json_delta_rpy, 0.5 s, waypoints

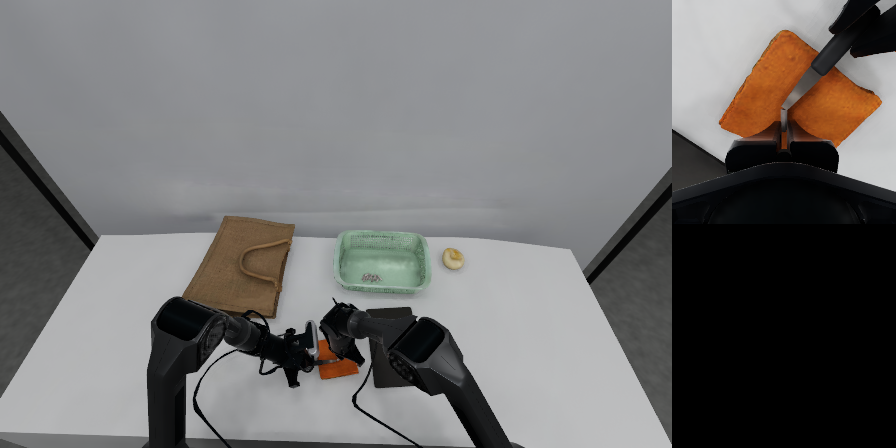R 307 2 27, 4 -2 -100, 66 75 1, 4. L 274 90 39, 12 -51 -85, 98 18 3, 13. Camera -89 -12 989, 67 4 -74, 4 -100 -2

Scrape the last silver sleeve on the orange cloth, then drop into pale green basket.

{"right": {"position": {"x": -1.1, "y": 2.6, "z": -1.6}, "rotation": {"roll": -0.4, "pitch": 0.2, "yaw": 0.2}, "grip": 0.00}, "left": {"position": {"x": 0.0, "y": 0.1, "z": -0.1}, "grip": 0.00}}
